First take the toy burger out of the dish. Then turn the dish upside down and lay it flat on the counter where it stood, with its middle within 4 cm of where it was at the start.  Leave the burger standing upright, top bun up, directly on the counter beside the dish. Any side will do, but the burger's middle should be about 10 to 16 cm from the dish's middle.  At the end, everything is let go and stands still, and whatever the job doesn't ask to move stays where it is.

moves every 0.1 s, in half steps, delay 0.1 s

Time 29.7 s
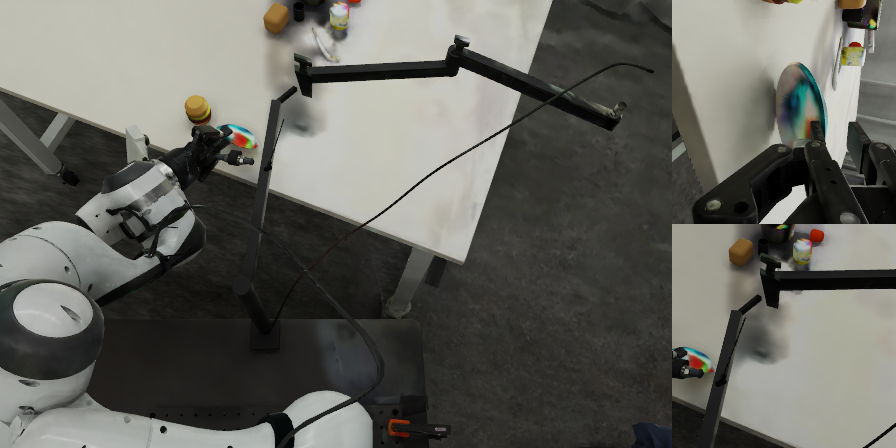C567 R441746404554537576521407530028e418645270

R507490504
R507490504
R505492504
R502496501
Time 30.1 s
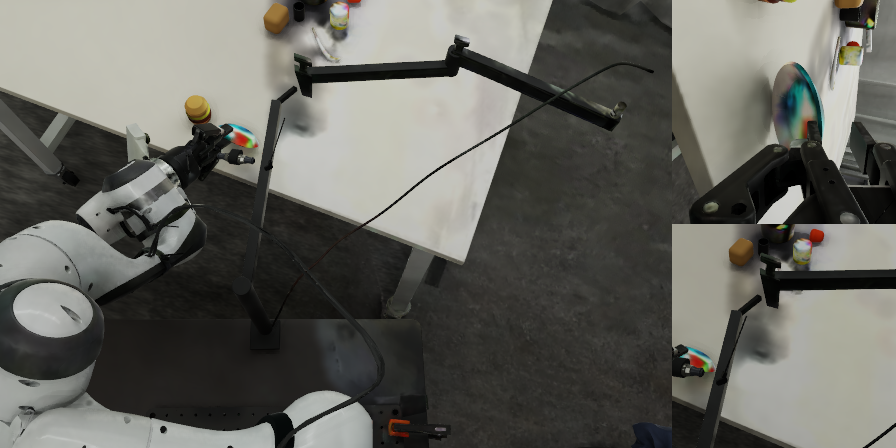C567 R442745405554536576521407530028e418645270

hold
hold
hold
R490514484495500503500
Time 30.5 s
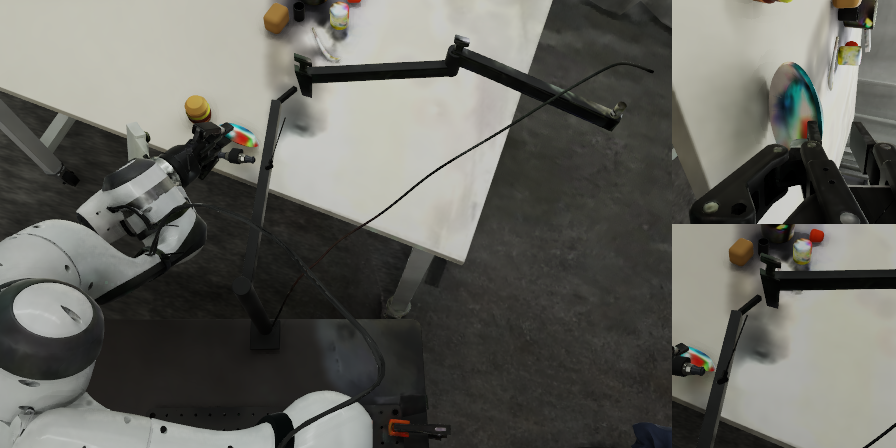C567 R442745405554536576521407530028e418645270

R480526470492500506500
R476542465486500510500
R475552460483502513500
R482554467480502515500
